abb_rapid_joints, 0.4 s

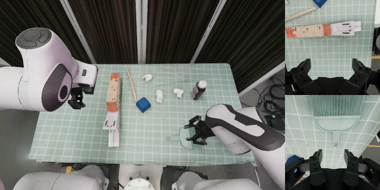R joints 18 -22 -38 -174 26 139 -1, 250 -222 108, -8 55 -83, -99 -13 1, 46. L joints -1 -41 0 -152 0 113 44, 337 242 327, 2 1 -100, -100 1 -2, 85. Camera 110 1 915, 38 2 -93, 6 -100 1
T_ROB_R: MoveAbsJ [18.2,-21.8,-38.1,-173.9,26.4,138.8,-1.0], vmax, fine, tool0;
T_ROB_R: g_MoveTo 46.2;
T_ROB_L: MoveAbsJ [-0.9,-40.9,-0.4,-152.2,0.3,112.6,44.0], vmax, fine, tool0;
T_ROB_L: g_MoveTo 85.0;

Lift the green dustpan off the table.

T_ROB_R: MoveAbsJ [36.0,-3.1,-49.4,-170.4,53.5,140.4,-26.0], vmax, fine, tool0;
T_ROB_R: g_MoveTo 46.0;
